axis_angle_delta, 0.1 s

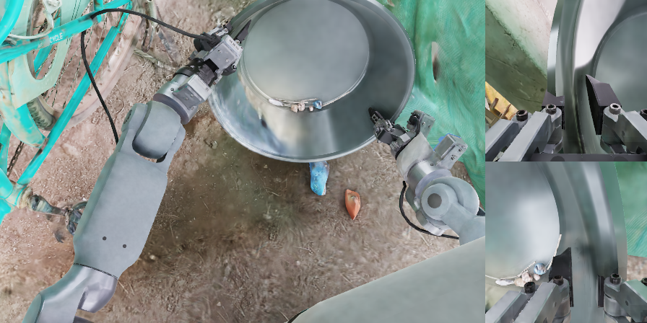R 411 -352 158, 85 -3 -53, -36 -76 -54, 15. L 618 -120 348, 60 -78 -18, -74 -46 -48, 18. Camera 120 68 1195, 26 -10 -96, -35 -94 0

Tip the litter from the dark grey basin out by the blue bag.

right position: 3.0 -2.7 -0.1; rotation: -0.38 -0.91 -0.16 8.6; gripper: 0.0
left position: 0.4 -2.0 1.3; rotation: -0.42 -0.90 -0.12 8.7; gripper: 0.0
